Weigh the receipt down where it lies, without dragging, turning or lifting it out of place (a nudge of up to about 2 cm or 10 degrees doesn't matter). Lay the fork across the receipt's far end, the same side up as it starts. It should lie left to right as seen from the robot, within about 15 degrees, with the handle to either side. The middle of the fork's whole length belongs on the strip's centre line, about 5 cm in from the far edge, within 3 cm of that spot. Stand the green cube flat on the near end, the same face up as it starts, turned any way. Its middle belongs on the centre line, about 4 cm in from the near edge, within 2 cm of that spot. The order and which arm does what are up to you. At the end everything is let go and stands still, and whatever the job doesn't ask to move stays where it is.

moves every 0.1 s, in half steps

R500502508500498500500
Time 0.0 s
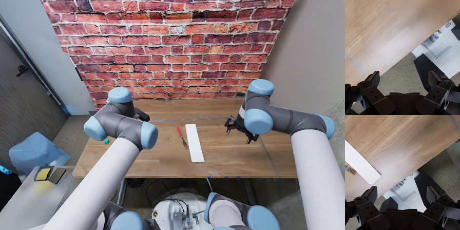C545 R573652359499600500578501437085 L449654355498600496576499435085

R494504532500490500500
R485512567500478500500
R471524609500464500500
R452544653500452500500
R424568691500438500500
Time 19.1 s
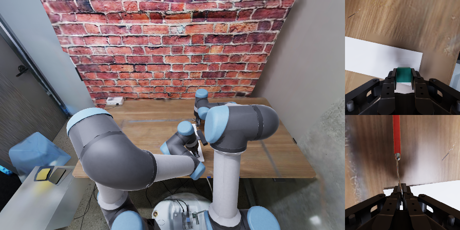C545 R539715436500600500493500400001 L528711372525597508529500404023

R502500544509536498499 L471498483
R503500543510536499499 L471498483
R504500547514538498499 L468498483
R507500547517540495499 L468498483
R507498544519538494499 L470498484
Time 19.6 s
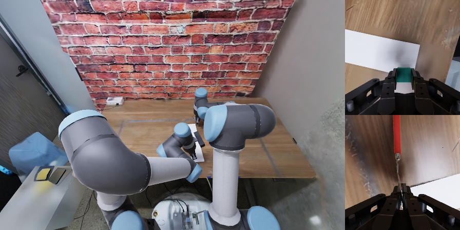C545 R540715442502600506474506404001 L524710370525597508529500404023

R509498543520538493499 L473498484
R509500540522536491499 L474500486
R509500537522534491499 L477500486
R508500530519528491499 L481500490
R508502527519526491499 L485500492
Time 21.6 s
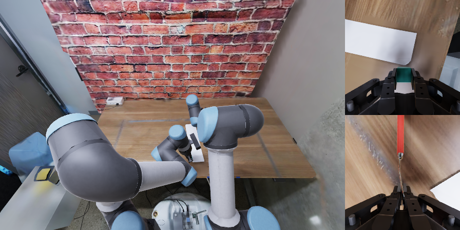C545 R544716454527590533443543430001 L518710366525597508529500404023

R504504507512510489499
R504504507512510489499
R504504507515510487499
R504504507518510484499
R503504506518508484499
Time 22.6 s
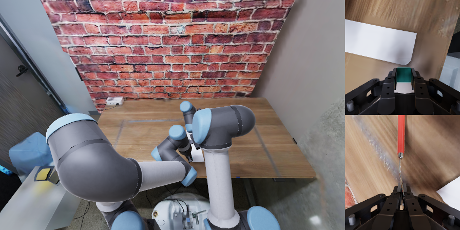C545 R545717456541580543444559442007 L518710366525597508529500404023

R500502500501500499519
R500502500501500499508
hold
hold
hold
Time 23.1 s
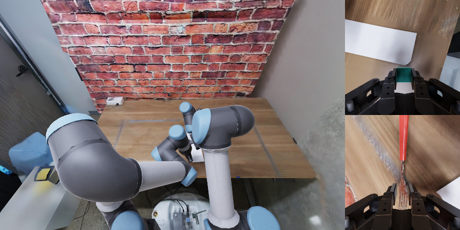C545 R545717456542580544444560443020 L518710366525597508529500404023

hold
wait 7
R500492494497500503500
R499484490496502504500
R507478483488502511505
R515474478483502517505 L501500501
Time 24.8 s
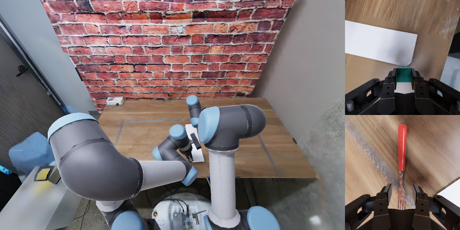C545 R549714451531590531437544436042 L519710367525597508529500404023

R541484477479502524531 L514500509
R542486478479502524521 L518502511
R541488480480502523521 L519502512
R541488482480500520521 L522502513
R536488486482500519510 L519502512
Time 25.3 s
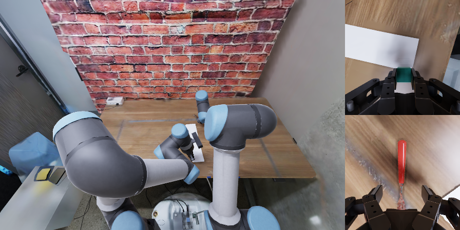C545 R555713447520596519432528432068 L522710368525597508529500404023

R533490489483500517517 L522500513
R529492490485502516517 L522500513
R527494492486502515517 L522500513
R526496493488502513517 L519502512
R523496493489502512505 L518502511
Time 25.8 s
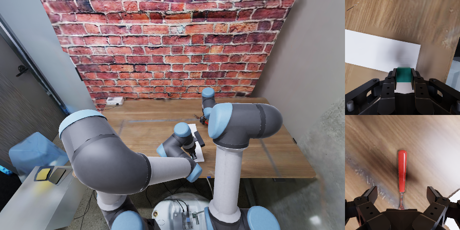C545 R559714445512599511430516430085 L525711370525597508529500404023

R522496494489500512500 L516502509
R519496497491500511500 L516500509
R514494498494500508500 L512500508
R513496499495500507500 L511500506
R511498501495500507500 L511500506
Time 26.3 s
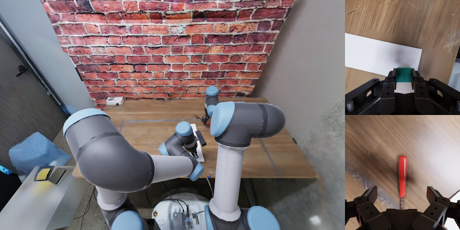C545 R561714444507600506430509430085 L527711372525597508529500404023

R510500502495500507500 L511500506
R508500500495502507500 L511500506
R508502500497502505500 L510500505
R507502502497502505500 L510500505
R507504502 L507502505
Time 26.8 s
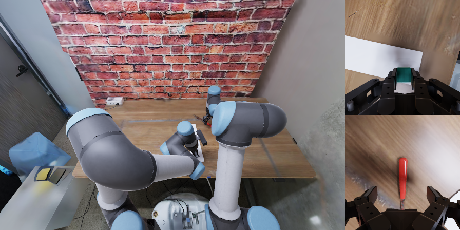C545 R562714444504600503429505430085 L528711373525597508529500404023

R507504502496500504500 L507502505
R507504502 L507502505
R506504500496500504500 L507500505
R506504500 L507500505
R506504500 L508500503
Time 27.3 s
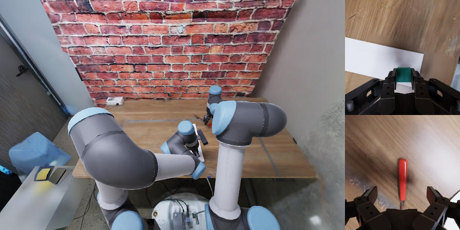C545 R563715443502600501429502430085 L529711373525597508529500404023

R504504502 L508500503
R504504502497500503500 L508500503
R504506502 L507500505
R504506502 L507500505
R503504503 L505500503
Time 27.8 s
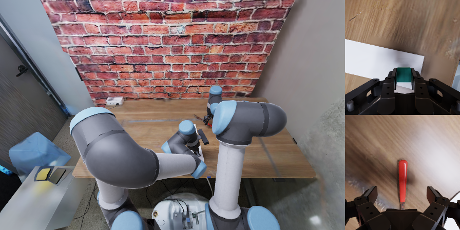C545 R563716443501600500429500430085 L530711374525597508529500404023

R503502503 L504500502
R503500503
R503500503
R503500503
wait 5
R497508500
R493514501
R493522501
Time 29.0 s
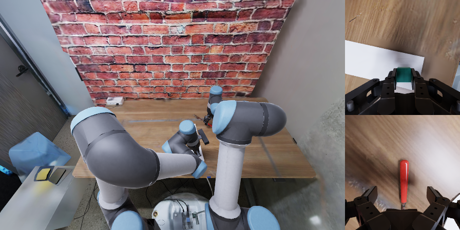C545 R563716444500600500429500430085 L531711374525597508529500404023

R492528500
R493528498
R495528497
R495520497500502500460
R495514497500502500460
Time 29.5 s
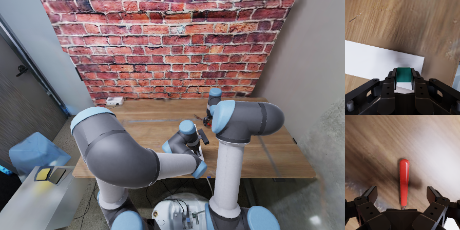C545 R563720444500600500429500430085 L531711374525597508529500404023

R495510497500502500460
R496506496
R496504496499500501460
R496504496499500501460
R497502497499500501460
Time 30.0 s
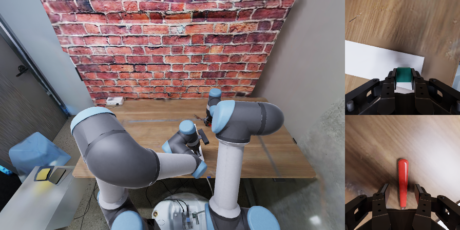C545 R562721444500600500428500430045 L531711374525597508529500404023

R499502499500500500460
R499500499500500500465
R500500500500500500478
R501498499500500500487
R501498499500500500487
R501498499500500500487
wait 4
R500492500
R500486500
R500476500
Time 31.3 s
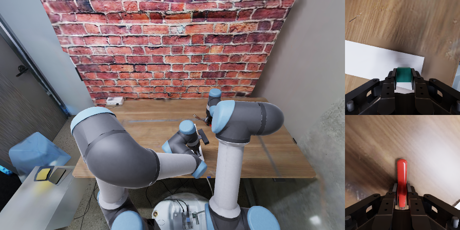C545 R562721443500600500428500430014 L531711374525597508529500404023

R501466501
R501456501
R501452504
R501448504
R503448506
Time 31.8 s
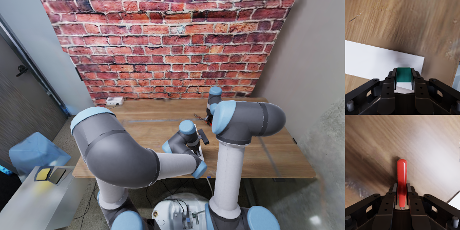C545 R562717443500600499428499430014 L531711374525597508529500404023

R503456506
R503466506
R503476506
R503482506
R503486506
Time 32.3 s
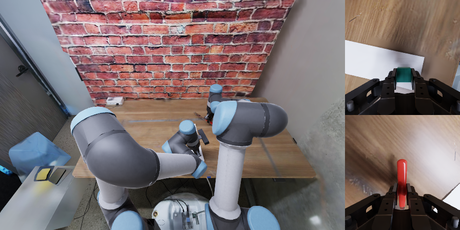C545 R562713443500600499428499430014 L531711374525597508529500404023

R501490504
R503496503
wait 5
R499504499
R499504499
R499504499
R499504499
R493504495500494500490
R478506490500480500490
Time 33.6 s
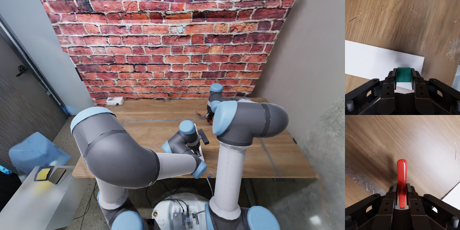C545 R562711444500600500428500430014 L531711374525597508529500404023

R457508482500458500490
R433510474500436500490
R414510464500414500490
R400510458500400500490
R395508452500392500490
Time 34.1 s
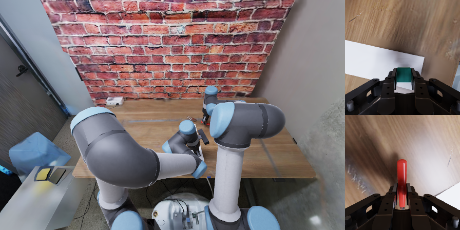C545 R554714440500600500451500413014 L531711374525597508529500404023

R399508450500396500490
R411506454501406499490
R431502465501428499490
R455500476501452499490
R472496487501472499490
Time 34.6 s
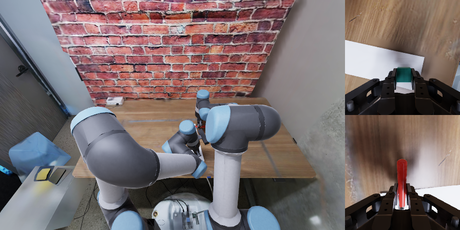C545 R541716433500600499498499400014 L531711374525597508529500404023

R486494494501484501490
R492494497501492501490
R496492498
R497492500
R499494501
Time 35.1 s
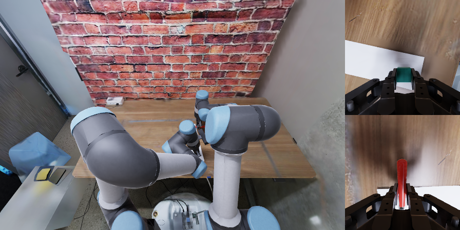C545 R539716433500600500503500400014 L531711374525597508529500404023

R499494501
hold
hold
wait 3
R500510500 L500508500
R500518500 L500516500
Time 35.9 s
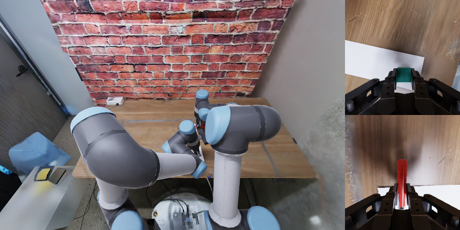C545 R539715433500600500503500400014 L531711374525597508529500404023

R500526500 L500524500
R500534500 L500532500
R501534499 L499530499
R500532497 L499528499
R500526497 L499522499
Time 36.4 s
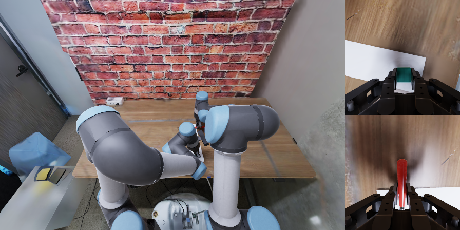C545 R539718433500600501503501400014 L531714374525596508529500404023

R500520497 L499516499
R500516497 L499512499
R500512497 L499510499
R500510497499500499525 L499508499499500501526
R501508499499500499525 L499506499499500501526
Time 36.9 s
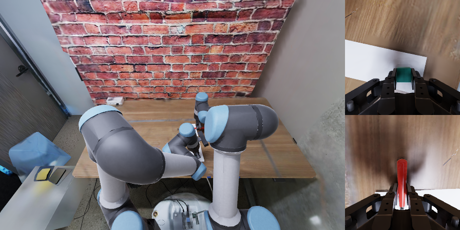C545 R539720433500600500503500400014 L531716374525597508529500404023

R501504499499500499525 L499504499499500501526
R500502500500500500525 L500502500499500501526
R501492501500500500517 L500494500500500500522
R501482501 L501484501500500500507
R501470501 L501472501
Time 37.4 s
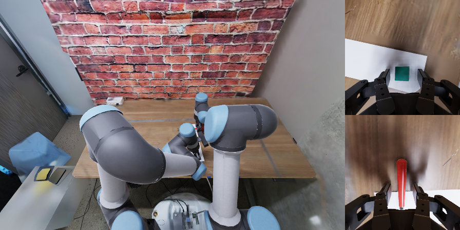C545 R539720432500600499503499400038 L530716374524597507529500404049

R501458501 L501460501
R500462503 L503464503
R501456504 L503458503
R501452504 L503456503
R501446504 L503450503
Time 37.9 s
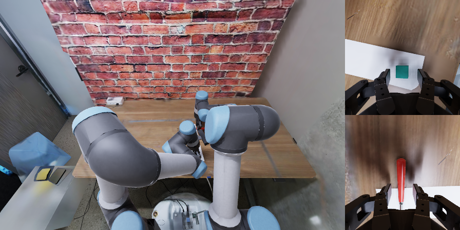C545 R539717432500600499503499400038 L530712374524597507529500404049

R501442504 L503446503
R501440504 L503444503
R501438504 L503442503
R501450504 L503454503
R501462504 L503466503
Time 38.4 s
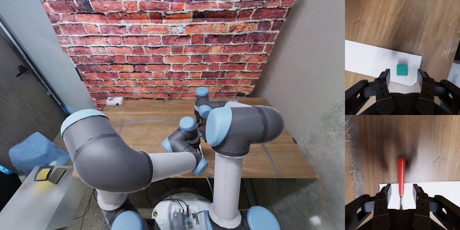C545 R539709432500600499503499400038 L530705374524597507529500404049

R501474504 L503478503
R501480504 L501484501
R500486503 L501490501
R500492503 L501494501
hold
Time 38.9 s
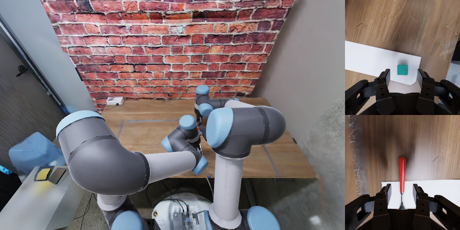C545 R539706433500600500503500400038 L531702374524597507529500404049

hold
hold
hold
hold
L500504500
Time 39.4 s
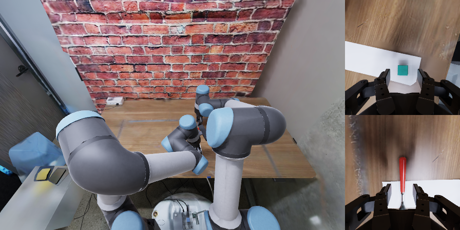C545 R539706433500600500503500400038 L531702374525597508529500404049

L499504499
R501504499 L499504499
R500504497
R500504497
hold
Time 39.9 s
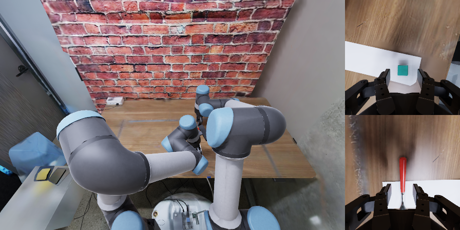C545 R539706433500600500503500400038 L531702374525597507529500404049

hold
hold
hold
hold
hold
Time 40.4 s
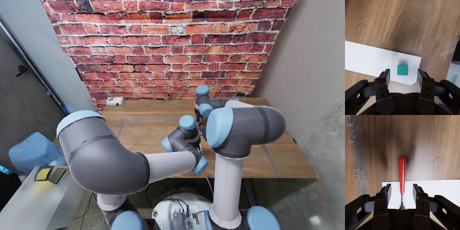C545 R539707433500600500503500400038 L531703374524597507529500404049

done
